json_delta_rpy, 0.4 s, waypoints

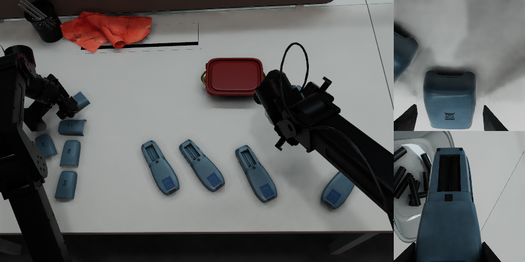R 422 -164 145, 57 -33 -75, 54 -53 65, 52. L 514 440 21, 24 -24 -94, 71 70 0, 55. Camera 13 8 882, 43 9 -90, 5 -100 -8

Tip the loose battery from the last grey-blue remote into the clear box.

{"right": {"position": {"x": 6.8, "y": -2.9, "z": -30.7}, "rotation": {"roll": -27.3, "pitch": 3.2, "yaw": 17.6}, "grip": 0.13}, "left": {"position": {"x": 0.2, "y": 0.2, "z": 0.0}, "rotation": {"roll": -0.1, "pitch": -0.1, "yaw": 0.2}, "grip": 0.63}}
